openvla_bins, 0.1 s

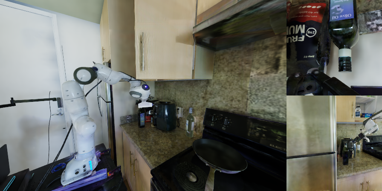R -18 114 1050, -12 56 82, -99 4 -17, 87. Camera 563, -1 -99 -14

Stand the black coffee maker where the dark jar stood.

127 130 136 128 128 128 254
